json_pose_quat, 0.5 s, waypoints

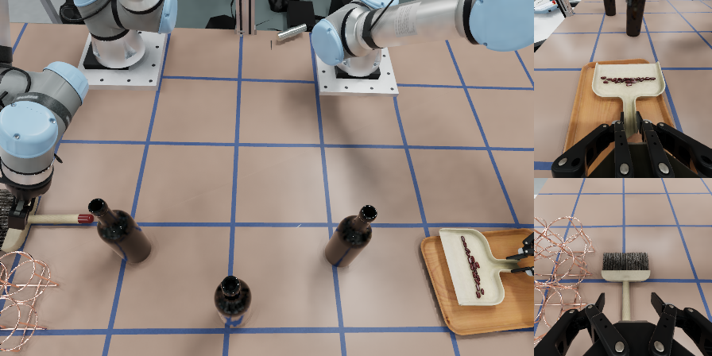R 548 -442 98, 1 -48 -88, -100 0 -1, 87. L 661 647 43, 1 -60 -80, -100 -1 0, 26. Camera 872 47 801, -49 4 -87, 1 100 4
{"right": {"position": [0.548, -0.442, 0.098], "rotation": [0.171, 0.685, -0.685, 0.181], "gripper": 0.087}, "left": {"position": [0.661, 0.647, 0.043], "rotation": [0.221, 0.674, -0.668, 0.225], "gripper": 0.026}}

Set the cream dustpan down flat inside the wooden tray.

{"right": {"position": [0.548, -0.442, 0.097], "rotation": [0.168, 0.685, -0.686, 0.179]}, "left": {"position": [0.669, 0.662, 0.044], "rotation": [0.217, 0.681, -0.661, 0.228], "gripper": 0.000}}
